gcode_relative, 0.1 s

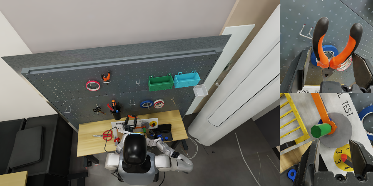R 252 -73 213, 75 57 -33, 60 -37 71, 39. L 301 54 356, 98 -17 9, -19 -90 38, 57. Camera -149 -17 1328, 57 2 -82, 4 -100 0

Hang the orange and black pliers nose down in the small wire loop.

T1 G91 G1 X0.0 Y0.0 Z0.0 A0.0 B0.0 C0.0 S40.4
T2 G91 G1 X17.0 Y-2.7 Z19.2 A4.0 B-0.3 C3.1 S39.9
